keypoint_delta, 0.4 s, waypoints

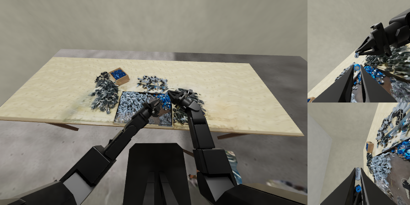R 95 430 317, -71 0 70, 1 100 1, 11. L 35 433 264, 67 0 74, 63 52 -57, 15. Base. Camera 614, 0 87 50, 100 0 0

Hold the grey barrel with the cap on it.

R500505497500513501499490500 L507500507490494508509510491 B500500500
